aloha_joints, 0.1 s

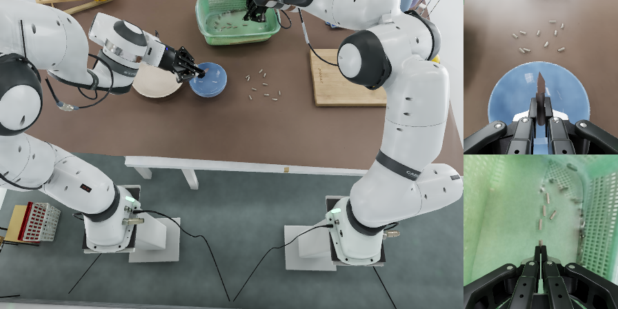R joints 15 41 12 -82 19 141 -103, 707 -23 54, 15 43 -89, 88 34 32, 4. L joints -29 -8 5 -148 -77 135 125, 417 127 88, 7 -76 -65, -100 -10 1, 11. Camera -199 -11 923, 37 2 -93, 5 -100 0
[-0.512, -0.137, 0.087, -2.576, -1.337, 2.356, 2.173, 0.12, 0.254, 0.718, 0.207, -1.434, 0.326, 2.467, -1.803, 0.04]

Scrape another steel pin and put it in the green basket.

[-0.512, -0.137, 0.087, -2.576, -1.337, 2.356, 2.173, 0.00, 0.296, 0.747, 0.171, -1.418, 0.269, 2.501, -1.795, 0.00]
